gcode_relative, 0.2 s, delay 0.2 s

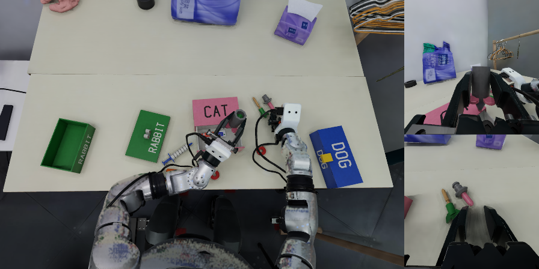R 460 -181 17, 81 13 -57, 15 -99 -1, 28. L 355 -35 166, 88 -38 28, -37 -92 -9, 30. Camera 146 34 691, 27 2 -96, 19 -98 3

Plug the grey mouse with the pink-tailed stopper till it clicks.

T1 G91 G1 X6.4 Y6.5 Z0.2 A0.0 B0.0 C0.0 S28.6
T2 G91 G1 X0.0 Y0.0 Z0.0 A0.0 B0.0 C0.0 S0.0
